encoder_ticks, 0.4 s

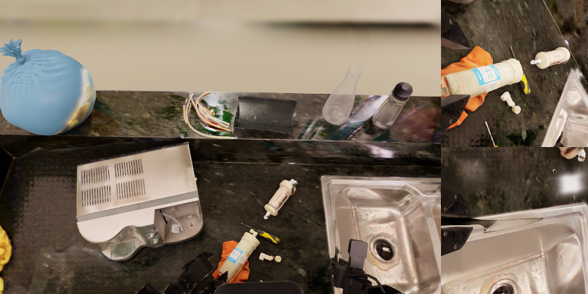R joints 30 -25 -13 -132 -59 63 -35, 303 -320 62, 49 -7 -87, -16 -99 -1, 13. L joints 32 36 -17 -144 0 47 -16, 273 79 108, 50 -51 -70, -75 -66 -6, 64. Camera 45 44 1298, 49 3 -87, 3 -100 -2
2391,1765,1895,541,1373,2761,1650,13,2416,2454,1850,413,2051,2583,1869,64

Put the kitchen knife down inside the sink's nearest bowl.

2335,1683,1885,660,1403,2733,1765,0,2212,2484,1699,453,2016,2663,1768,63
